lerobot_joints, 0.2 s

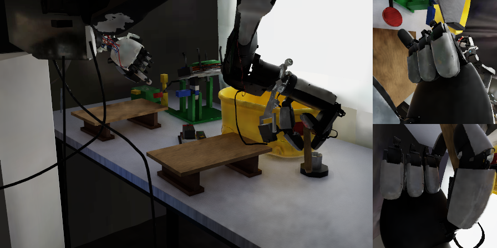R joints -37 -45 39 -78 -80 59, 370 -345 101, 35 18 -92, -64 76 -9, 12, tips 34 94 73, 35 55 76, 22 77 10, 38 76 -3, 52 74 -17. L joints 91 -40 73 -147 87 -94, 393 326 130, 26 1 -97, 6 -100 1, 36, tips 32 -100 75, 33 -37 77, 21 -71 12, 36 -70 -1, 51 -70 -13. Camera -400 -886 438, 60 74 -30, 78 -63 0
{"right_j1.pos": -37.2, "right_j2.pos": -45.2, "right_j3.pos": 39.0, "right_j4.pos": -78.5, "right_j5.pos": -80.1, "right_j6.pos": 58.7, "right_grip.pos": 13, "right_thumb_x.pos": 34.1, "right_thumb_y.pos": 93.7, "right_thumb_z.pos": 72.7, "right_index_x.pos": 35.1, "right_index_y.pos": 55.1, "right_index_z.pos": 76.4, "right_middle_x.pos": 22.3, "right_middle_y.pos": 77.3, "right_middle_z.pos": 9.7, "right_ring_x.pos": 38.2, "right_ring_y.pos": 75.7, "right_ring_z.pos": -3.2, "right_little_x.pos": 51.7, "right_little_y.pos": 74.0, "right_little_z.pos": -17.4, "left_j1.pos": 91.3, "left_j2.pos": -39.8, "left_j3.pos": 72.8, "left_j4.pos": -146.5, "left_j5.pos": 86.9, "left_j6.pos": -93.5, "left_grip.pos": 39, "left_thumb_x.pos": 32.1, "left_thumb_y.pos": -99.6, "left_thumb_z.pos": 74.9, "left_index_x.pos": 33.1, "left_index_y.pos": -37.1, "left_index_z.pos": 77.2, "left_middle_x.pos": 21.3, "left_middle_y.pos": -70.9, "left_middle_z.pos": 11.7, "left_ring_x.pos": 35.5, "left_ring_y.pos": -69.9, "left_ring_z.pos": -0.6, "left_little_x.pos": 51.1, "left_little_y.pos": -69.6, "left_little_z.pos": -12.8}

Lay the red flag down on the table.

{"right_j1.pos": -36.2, "right_j2.pos": -48.4, "right_j3.pos": 42.6, "right_j4.pos": -74.9, "right_j5.pos": -81.1, "right_j6.pos": 48.4, "right_grip.pos": 0, "right_thumb_x.pos": 34.1, "right_thumb_y.pos": 93.8, "right_thumb_z.pos": 72.7, "right_index_x.pos": 35.1, "right_index_y.pos": 55.0, "right_index_z.pos": 76.4, "right_middle_x.pos": 22.3, "right_middle_y.pos": 77.3, "right_middle_z.pos": 9.7, "right_ring_x.pos": 38.3, "right_ring_y.pos": 75.8, "right_ring_z.pos": -3.1, "right_little_x.pos": 51.8, "right_little_y.pos": 74.0, "right_little_z.pos": -17.4, "left_j1.pos": 91.3, "left_j2.pos": -39.8, "left_j3.pos": 72.8, "left_j4.pos": -146.5, "left_j5.pos": 86.9, "left_j6.pos": -93.5, "left_grip.pos": 45, "left_thumb_x.pos": 32.1, "left_thumb_y.pos": -99.2, "left_thumb_z.pos": 74.9, "left_index_x.pos": 33.2, "left_index_y.pos": -37.4, "left_index_z.pos": 77.1, "left_middle_x.pos": 21.3, "left_middle_y.pos": -70.9, "left_middle_z.pos": 11.7, "left_ring_x.pos": 35.5, "left_ring_y.pos": -69.9, "left_ring_z.pos": -0.6, "left_little_x.pos": 51.2, "left_little_y.pos": -69.6, "left_little_z.pos": -12.7}
